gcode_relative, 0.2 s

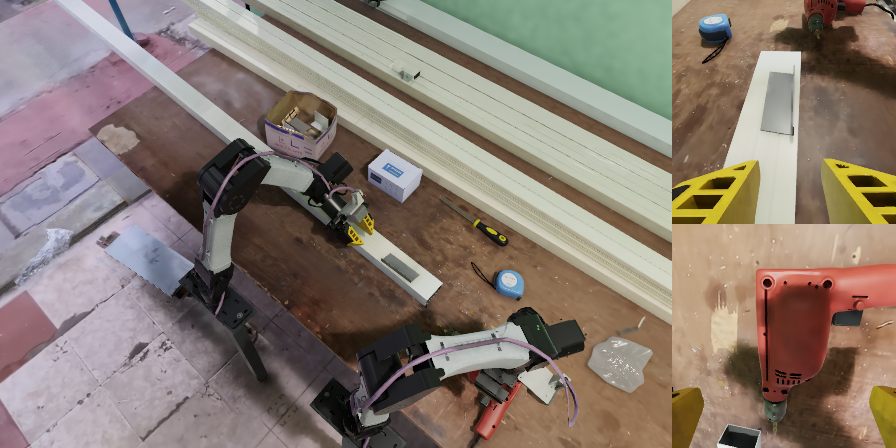R 267 -396 135, 16 -3 -99, -99 -5 -16, 94. L 342 33 93, 3 -90 -43, -100 -4 1, 35. Camera -152 -299 1107, 40 34 -85, 65 -76 0

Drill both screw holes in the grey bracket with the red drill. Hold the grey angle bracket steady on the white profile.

T1 G91 G1 X1.0 Y0.1 Z-0.6 A0.4 B-0.3 C0.1 S94.4
T2 G91 G1 X-0.5 Y-0.5 Z-0.1 A-0.1 B0.0 C-0.1 S33.3
